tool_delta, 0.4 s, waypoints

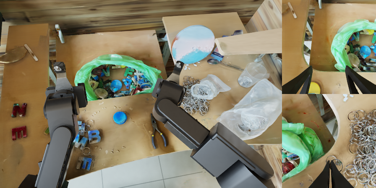R 167 657 331, 19 87 45, 93 -2 -36, 2. L -172 600 291, -14 73 67, 98 0 20, 60. Camera 750, 9 90 43, 100 -10 0

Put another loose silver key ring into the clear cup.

R516497485502504500498 L500500500500500500501
